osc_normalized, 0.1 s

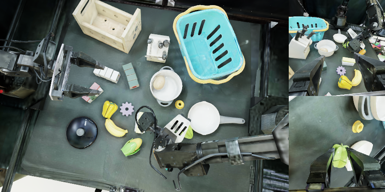R -62 -122 31, 44 -24 -87, 78 -38 50, 26. L 13 141 204, 7 -97 -24, -97 -12 20, 68. Camera -107 -10 699, 19 4 -98, 17 -98 0

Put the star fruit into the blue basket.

[-0.023, 0.016, 0.060, 0.000, 0.000, 0.000, 0.34, 0.000, 0.000, 0.000, 0.000, 0.000, 0.000, -1.00]
